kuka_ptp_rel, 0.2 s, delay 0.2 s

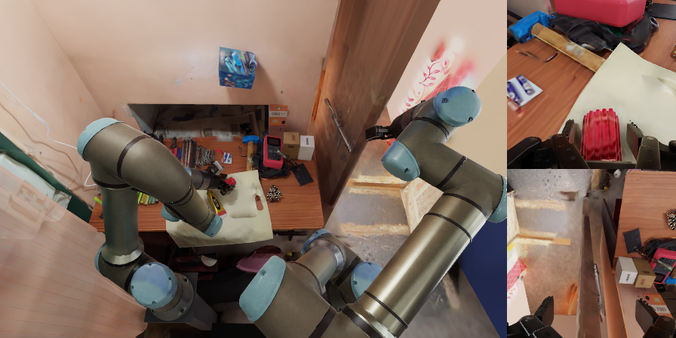R joints 45 -128 112 -96 -71 -41, 371 -366 504, 48 -1 -88, -1 100 -2, 87. L joints 60 -64 145 -209 -102 201, 455 134 105, 40 -48 -78, -81 -59 -5, 60. Camera -164 17 1155, 55 1 -84, 0 -100 -1

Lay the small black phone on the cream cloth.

R: GRIP(87.5)
L: PTP_REL {A1 2.15, A2 -3.13, A3 -0.32, A4 1.78, A5 -2.82, A6 0.58}
L: GRIP(61.6)
